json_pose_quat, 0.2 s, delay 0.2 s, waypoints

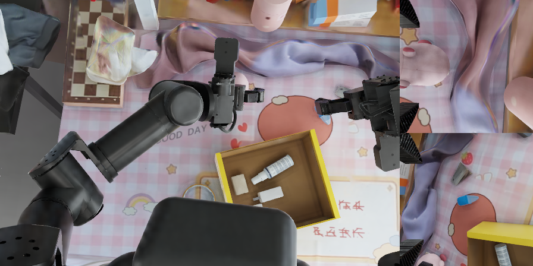R 383 -288 202, 30 9 -95, -30 95 -1, 105. L 420 -54 69, 34 -17 -93, -7 -99 15, 104. Camera 118 18 1263, 16 1 -99, 4 -100 0
{"right": {"position": [0.383, -0.288, 0.202], "rotation": [0.154, -0.150, 0.976, 0.021], "gripper": 0.105}, "left": {"position": [0.420, -0.054, 0.069], "rotation": [0.082, 0.981, -0.022, 0.173], "gripper": 0.104}}

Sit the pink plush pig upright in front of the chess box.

{"right": {"rotation": [0.158, -0.154, 0.975, 0.023]}, "left": {"position": [0.434, -0.057, 0.033], "rotation": [0.079, 0.982, -0.028, 0.171], "gripper": 0.096}}
